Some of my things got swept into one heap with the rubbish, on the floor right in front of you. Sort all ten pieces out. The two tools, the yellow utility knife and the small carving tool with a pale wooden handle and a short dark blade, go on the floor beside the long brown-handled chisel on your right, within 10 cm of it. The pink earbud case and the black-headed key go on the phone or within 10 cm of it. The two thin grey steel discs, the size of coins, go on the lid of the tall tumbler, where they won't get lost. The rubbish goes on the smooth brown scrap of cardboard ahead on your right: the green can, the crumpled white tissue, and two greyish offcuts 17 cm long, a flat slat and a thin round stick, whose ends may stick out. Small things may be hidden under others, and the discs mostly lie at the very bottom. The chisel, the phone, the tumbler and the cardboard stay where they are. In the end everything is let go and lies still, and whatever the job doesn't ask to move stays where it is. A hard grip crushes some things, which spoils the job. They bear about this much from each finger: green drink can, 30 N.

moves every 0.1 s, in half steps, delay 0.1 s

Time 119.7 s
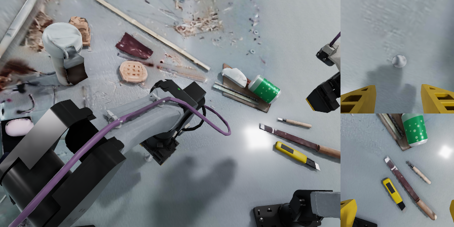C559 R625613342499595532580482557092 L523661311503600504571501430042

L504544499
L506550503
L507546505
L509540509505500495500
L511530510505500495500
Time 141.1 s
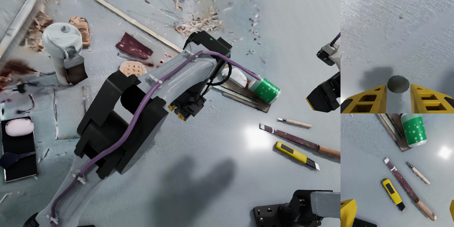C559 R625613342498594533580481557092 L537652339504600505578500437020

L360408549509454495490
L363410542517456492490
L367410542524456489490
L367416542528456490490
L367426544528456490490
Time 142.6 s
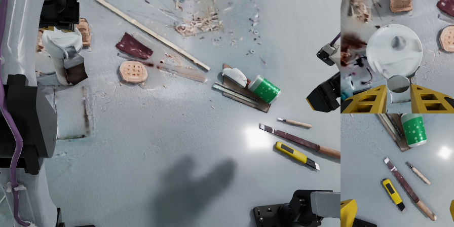C559 R625613342498594533580481557092 L462618364497593537600500508020

L481562520484498500490
L484548516490500501490
L484536516494500501490
L484532516
L484532516
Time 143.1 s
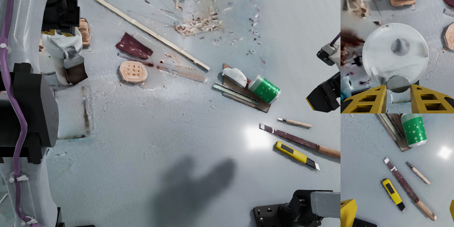C559 R625613342498594533580481557092 L462621365497594533600500508020

L484532516
L484532516
L485532518
L485532518
L484532516
L483532518
L483532518
L483532518
L483532518
L485532518
L483532518
L483532518
L483532518
L483532518
L485532518
L486530514
L492520513
L494512511
L497510510
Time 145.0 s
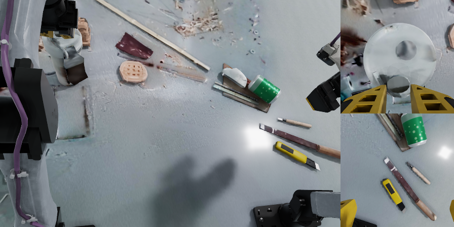C559 R625613342498594533580481557092 L461624365497595531600500509020

L497510510
L497510510
L497510510
L497510510
L497510510
L497510510
L497510510
L497508510
L497506506
L496502501
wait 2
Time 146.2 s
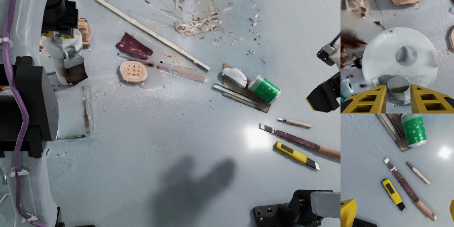C559 R625613342498594533580481557092 L460626367497595531600500509020

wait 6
L500500498500500500514
L500500498500500500510
L500500498500500500508
hold
hold
hold
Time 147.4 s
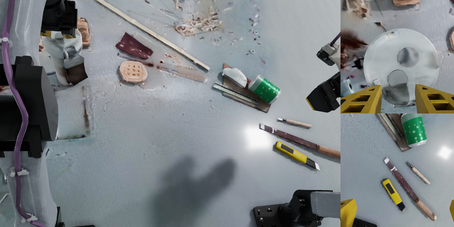C559 R625613342498594533580481557092 L460626367497595531600500509030

hold
L500478498506500501500
L498460498514500502500
L493446463512498504500
L486434427508498503500
L476438382499498504500
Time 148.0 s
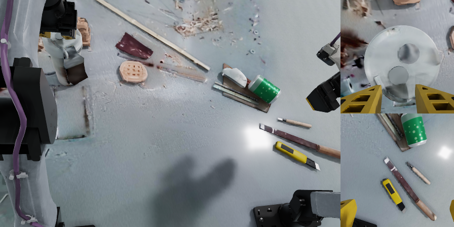C559 R625613342498594533580481557092 L460624364497595532600500509030

L470452354494500503500
L470464336493500505500
L472464335495502505500
L478452350505504509540
L481444364512504512540
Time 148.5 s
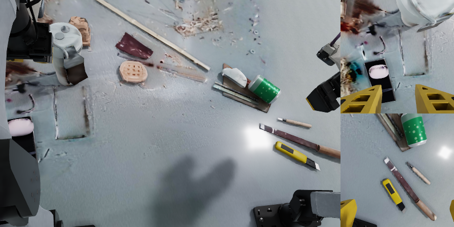C559 R625613342498594533580481557092 L452615334493594533599503512049

L487454393512504512540
L491466418509504509524
L494486453501504506514
L500500474
L502504484
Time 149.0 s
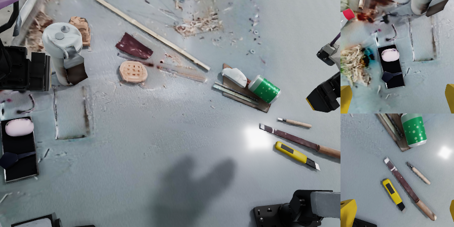C559 R625613342498594533580481557092 L450608320489591541599508511092

L502502486
L502500486
L502502486
L502500486
L502502486
L504500486
L504502486
L502500486
L502500486
L502500486
L502500486
L502500486
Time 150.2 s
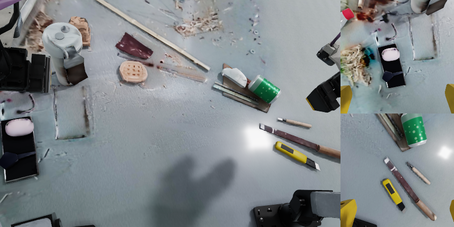C559 R625613342498594533580481557092 L450608320489591540599508510092

L502500488
L501498492
L501498496
L501496496
L500496498
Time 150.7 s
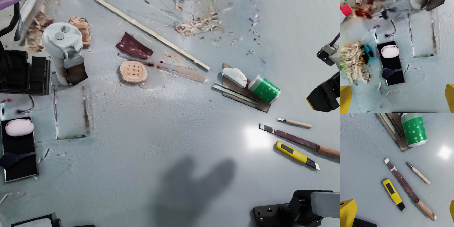C559 R625613342498594533580481557092 L450608319489592539599507510092

L500496498
L500496498
L500496498
L500496498
L500496498
L500496498
L500496498
L502496498
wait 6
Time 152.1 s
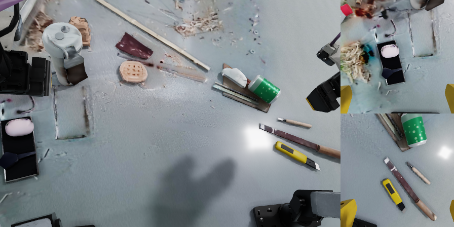C559 R625613342498594533580481557092 L450608319489592539599507510092

hold
hold
hold
hold
hold
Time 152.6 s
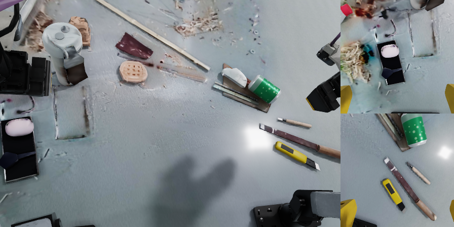C559 R625613342498594533580481557092 L450608319489592539599507510092

done
